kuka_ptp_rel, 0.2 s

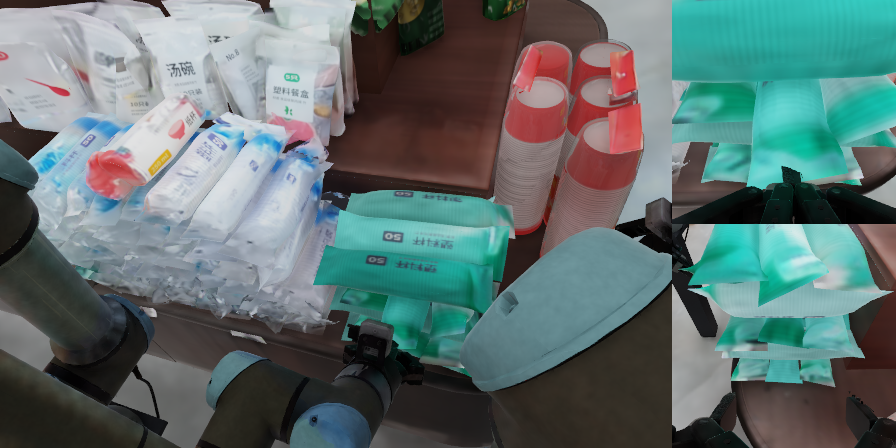R joints 55 -86 114 -91 -56 -311, 460 -359 277, 1 68 -74, 100 -2 -1, 88. L joints -4 -79 123 -131 -47 85, 283 -85 226, 69 -1 -73, -1 -100 0, 0. Camera -18 -220 965, 55 33 -77, 33 -93 -17

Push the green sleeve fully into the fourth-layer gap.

L: PTP_REL {A1 1.28, A2 0.59, A3 -0.32, A4 -1.48, A5 0.06, A6 1.76}
L: GRIP(0.4)
